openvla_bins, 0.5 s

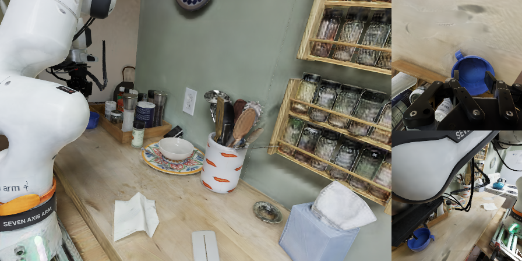R -504 -125 1083, -3 96 29, -87 -17 46, 50. Camera 495, 17 -91 -37

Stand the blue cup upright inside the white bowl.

112 120 143 129 124 128 145
